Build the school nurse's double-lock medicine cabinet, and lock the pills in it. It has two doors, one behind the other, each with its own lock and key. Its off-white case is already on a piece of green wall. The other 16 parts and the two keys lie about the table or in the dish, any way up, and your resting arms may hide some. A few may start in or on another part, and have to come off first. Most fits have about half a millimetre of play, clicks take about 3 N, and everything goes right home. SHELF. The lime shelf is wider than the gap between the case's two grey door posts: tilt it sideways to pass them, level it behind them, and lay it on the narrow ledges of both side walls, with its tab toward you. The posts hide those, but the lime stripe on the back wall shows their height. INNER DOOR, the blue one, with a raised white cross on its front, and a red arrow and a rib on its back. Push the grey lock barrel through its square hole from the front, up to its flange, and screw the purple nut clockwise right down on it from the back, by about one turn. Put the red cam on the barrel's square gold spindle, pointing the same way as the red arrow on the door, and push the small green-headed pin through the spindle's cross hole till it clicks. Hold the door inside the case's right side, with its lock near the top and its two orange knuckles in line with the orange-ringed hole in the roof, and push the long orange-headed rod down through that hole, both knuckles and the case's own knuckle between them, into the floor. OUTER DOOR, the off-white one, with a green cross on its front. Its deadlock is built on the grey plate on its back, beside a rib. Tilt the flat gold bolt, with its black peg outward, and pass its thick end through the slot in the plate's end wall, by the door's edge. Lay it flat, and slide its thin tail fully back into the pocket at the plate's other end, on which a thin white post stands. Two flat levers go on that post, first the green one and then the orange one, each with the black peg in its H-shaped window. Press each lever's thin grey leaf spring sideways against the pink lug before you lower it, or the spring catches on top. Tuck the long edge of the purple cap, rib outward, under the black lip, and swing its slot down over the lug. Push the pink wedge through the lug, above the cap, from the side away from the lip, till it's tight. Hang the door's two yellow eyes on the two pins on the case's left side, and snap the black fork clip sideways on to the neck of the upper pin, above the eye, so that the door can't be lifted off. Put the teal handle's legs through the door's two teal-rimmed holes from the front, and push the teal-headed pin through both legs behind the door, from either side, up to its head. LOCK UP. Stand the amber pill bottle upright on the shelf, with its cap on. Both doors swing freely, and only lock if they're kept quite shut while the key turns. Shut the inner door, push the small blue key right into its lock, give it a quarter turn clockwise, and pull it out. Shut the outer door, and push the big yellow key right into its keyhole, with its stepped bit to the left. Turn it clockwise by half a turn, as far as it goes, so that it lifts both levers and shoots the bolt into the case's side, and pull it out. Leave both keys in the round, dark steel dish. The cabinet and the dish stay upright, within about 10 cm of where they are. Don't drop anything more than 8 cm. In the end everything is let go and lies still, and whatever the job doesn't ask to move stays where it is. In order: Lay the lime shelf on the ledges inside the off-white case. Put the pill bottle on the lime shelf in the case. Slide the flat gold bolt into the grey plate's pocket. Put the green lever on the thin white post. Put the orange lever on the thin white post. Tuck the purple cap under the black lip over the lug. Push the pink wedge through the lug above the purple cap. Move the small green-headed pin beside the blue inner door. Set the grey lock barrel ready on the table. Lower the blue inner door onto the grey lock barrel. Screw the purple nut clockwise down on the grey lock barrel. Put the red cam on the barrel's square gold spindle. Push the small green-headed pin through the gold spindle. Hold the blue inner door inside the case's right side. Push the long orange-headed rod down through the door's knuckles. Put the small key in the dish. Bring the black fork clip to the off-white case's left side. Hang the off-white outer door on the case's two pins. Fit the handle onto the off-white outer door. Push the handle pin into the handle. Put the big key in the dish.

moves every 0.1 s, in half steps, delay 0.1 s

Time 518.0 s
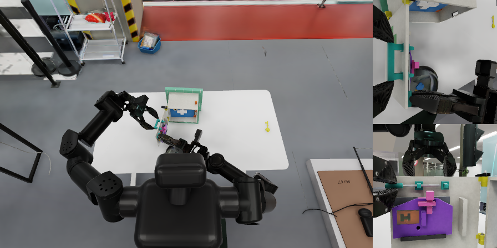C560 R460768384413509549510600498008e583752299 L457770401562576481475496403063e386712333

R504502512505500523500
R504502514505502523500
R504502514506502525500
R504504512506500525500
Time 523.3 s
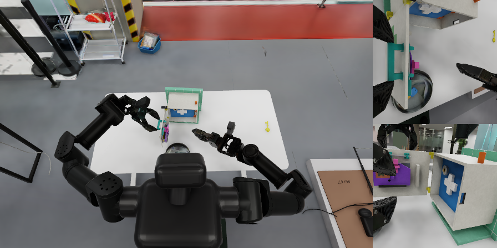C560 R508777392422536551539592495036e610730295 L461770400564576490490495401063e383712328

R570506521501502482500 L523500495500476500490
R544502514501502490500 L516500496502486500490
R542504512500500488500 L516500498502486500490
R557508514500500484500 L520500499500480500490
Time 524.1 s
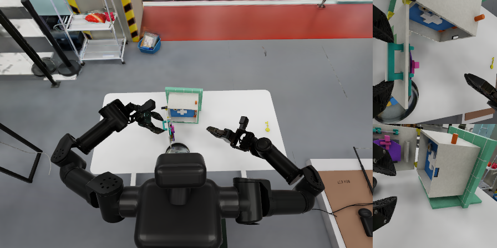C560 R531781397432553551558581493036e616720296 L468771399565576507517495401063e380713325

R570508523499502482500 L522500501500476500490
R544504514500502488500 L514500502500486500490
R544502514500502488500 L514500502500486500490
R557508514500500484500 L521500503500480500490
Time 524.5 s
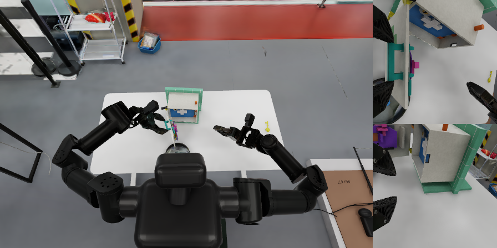C560 R542783400439560551566575491036e617718296 L472770399563576516530495405063e381715325

R571510520501502482500 L523500505502476500490
R544506514500502488500 L515500504502486500490e516528502
R544506512498500488500 L513500504500486500490e521530503
R557508514500500484500 L519500507500478500490
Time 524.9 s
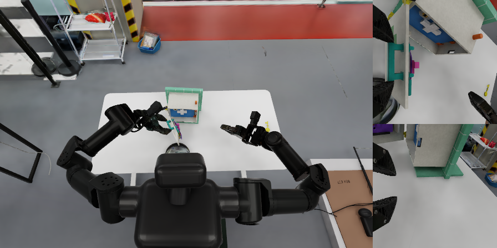C560 R553785403446567551574567490036e618715297 L476771400560576525542496409063e384720325

R571510520499502482500 L521500509500476500490
R542504512499502490500 L513498504500486500490
R542504514500502488500 L511498507500486500490
R557508514500500484500 L518500510500480500490
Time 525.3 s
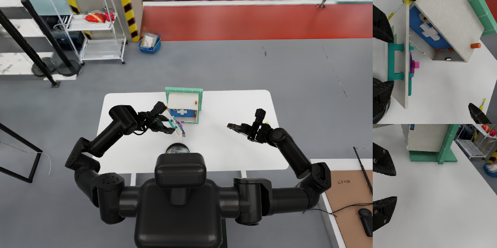C560 R564787406454572551580559489036e618713299 L479771401556576532554496416063e390726327

R569510519499502482500 L522500511500476500490e536528509
R544504514500502488500 L513498508500484498490e511502509
R542504512500500488500 L511500509500486498490
R557510514500500484500 L516500512500480500490
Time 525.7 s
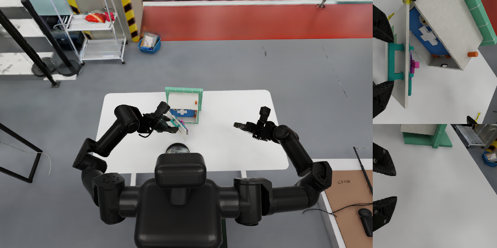C560 R576789408463577551586549488036e618712301 L482771402551576540565496424063e396731328

R568510521499502482500 L520500515500476500490
R538504513499502490500 L512500511500486498490e507498509
R540504513499502490500 L512500511500486498490e493486509
R555510515500500484500 L512500512500480502490
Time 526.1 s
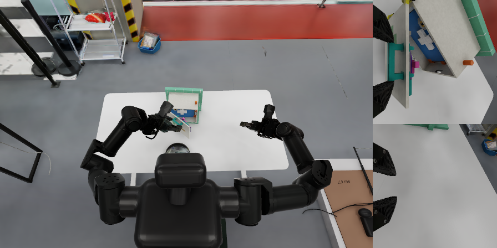C560 R587792411472581551591539486036e618712303 L486771405546576546574496433063e402735329

R565510519499502482500 L518500516500476500490
R536504513501500490500e491510511 L512500511500484500490
R538504513501500490500 L510500513500486500490e505494509
R555508517500502486500 L512500516500480498490e512496511
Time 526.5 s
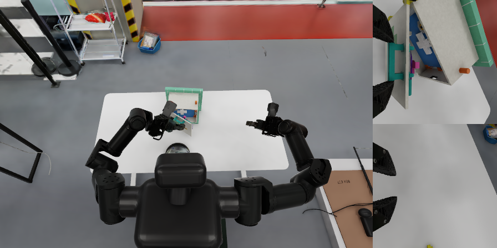C560 R598794413482584551595529486036e616713306 L488771407539576552583496444063e406736331

R568508521499502482500 L513500518500476500490
R536504513499500490500 L510500513500484500490
R536504513499502490500 L508500513500486500490
R555510517500502484500 L510500517500480500490
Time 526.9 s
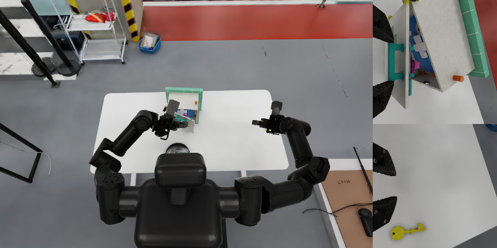C560 R610796416492586550597518484036e615713309 L491770410532576557589496455063e409737332

R565510519499500482500 L513500520500476500490
R538506513499500490500 L508500513500484500490
R534504511499502492500 L506500511500486500490
R540508513500500488500 L506500515500484500490
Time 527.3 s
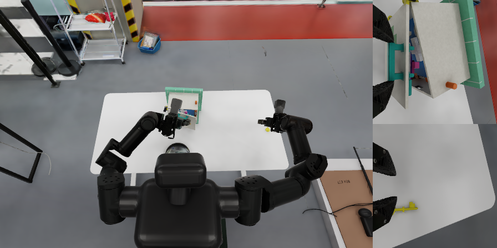C560 R621798419501587549598508483036e613713313 L493770413524576561595496468063e415740333

R542506512500500488500 L506500515500484500490
R532504512499500492500 L504500512500486500490
R526502511499500494500 L503500510500490500490e503492510
R515502508501500496500 L503500506500492500490e494486513
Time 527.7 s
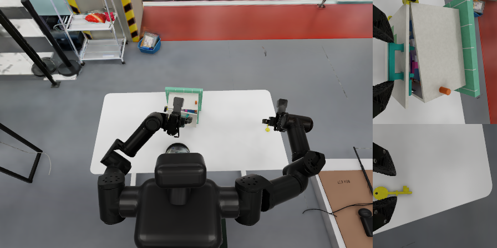C560 R629799421508587549598500483036e612713316 L494771415518576563597496477063e420741333

R505502505 L501500510500490502490
L504500514500486500490
R496500503 L504500516500484500490
R494500503 L504500514500484500490
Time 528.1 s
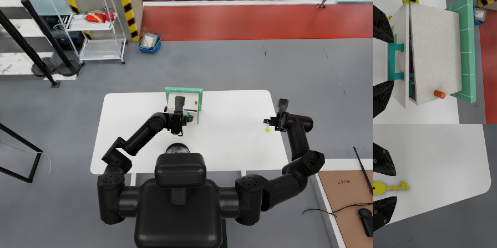C560 R631800421510587549598499482036e611713317 L495770417512576564599496486063e421739335

R494500503 L503500510500490500490e502486514
R496498503 L501500508498492500490e496482517
L502500512500490502490
L501500508500492502490
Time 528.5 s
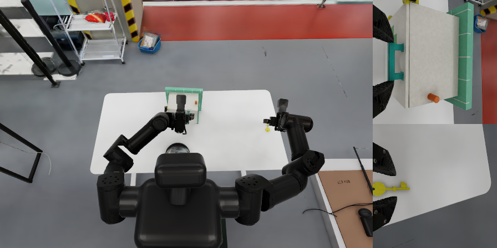C560 R631800421510587549598499483036e611713317 L495771419507576565600496493063e423738337

L501500506
L501500506
L501500506
L501498504
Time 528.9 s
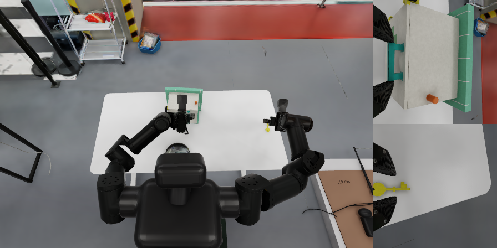C560 R631800422510587549598499483036e611714317 L495771420505576565600497495064e424738337

L501498504
L501498504
L501498504
L501498504
L501498504
L501498504
L501498504
L501498504
R501522508498502500500 L501498504
R504538514 L501498504
R504540512500504500500 L501498504
R509532509 L501498504
R507524505 L501498504
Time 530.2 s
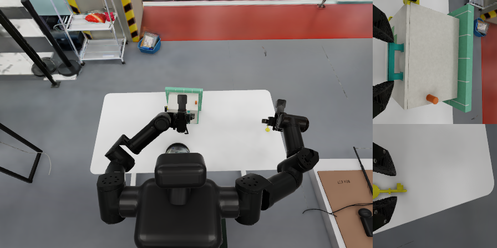C560 R631805424510587549598499482036e607716321 L495771420505576565600497495064e424738337

R506520503 L501498504
R509516505 L501498504
R505516503 L501498504
R505514503 L501498504
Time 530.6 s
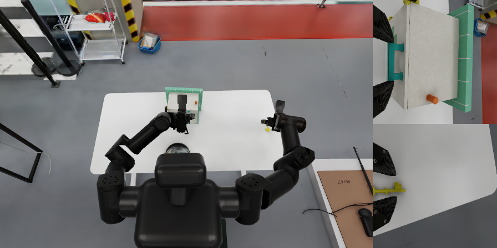C560 R631809426510587549598499481036e605717324 L495771420505576565600497495064e424738337

R506516503 L501498504
R506516503 L501498504
R506510501 L501498504
R504504499 L501498504
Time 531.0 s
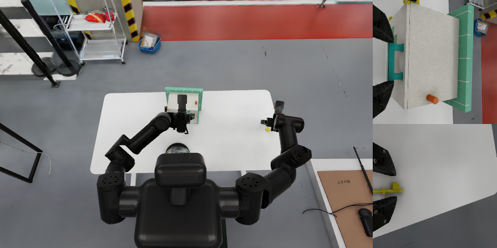C560 R631812427510587549598499481036e602718326 L495771420505576565600497495063e424738337

R504502499 L501498504
R504502499 L501498504
R504502499 L501498504
R504502497 L501498504
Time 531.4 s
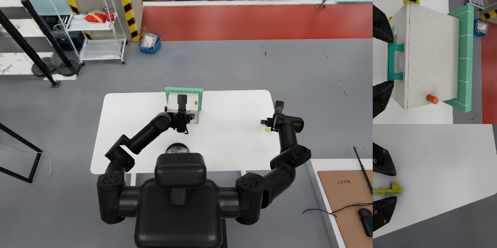C560 R631812427510587549598499481036e602718326 L495771420505576565600497495063e424738337

L501498504
L501498504
L501498504
L501498504
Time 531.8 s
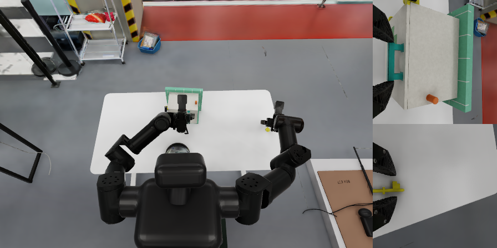C560 R632812427510587549598499481036e602718326 L495771420505576565600497495063e424738337

L501498504
L501498504
L501498504
L501498504
R500498502498500500464 L501498504
R500498502498500500464 L501498504
R498500500500500500474 L501498504
R499504496500500500483 L501498504
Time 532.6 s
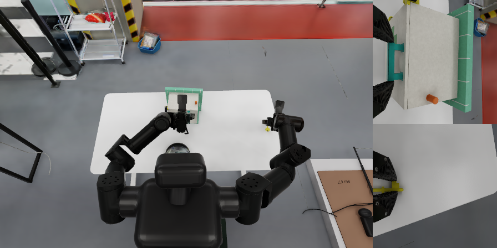C560 R632812427511587549598499481018e602718327 L495771420505576565600497495063e424738337

R500502498500500500483 L501498504
R500502498498500500483 L501498504
L501498504
L501498504
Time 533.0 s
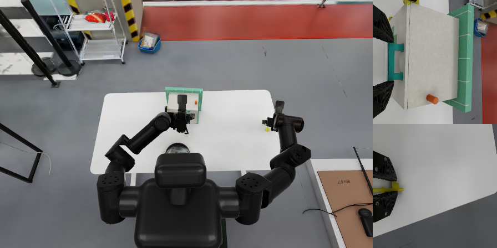C560 R632812427510587548598499481018e602718327 L495771420505576565600497495063e424738337

L501498504
L501498504
L501498504
L501498504
L501498504
L501498504
L501498504
L501498504
L501498504
L501498504
L501498504
R500472500 L500498502
R500444500 L500500500
R485430506504502501490 L500500500500500500516
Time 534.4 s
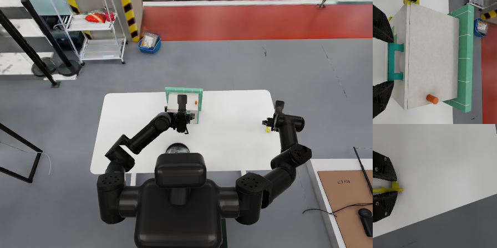C560 R632810425510588546598499481018e603717326 L495771420505576565600497496063e424738337

R462434505503504504490 L500498500500500500516e486484512
R441456496501504508490 L500498500500500500514e482480515
R433466497501504508490 L500498500500502502507
R432476489499504508490 L506500497
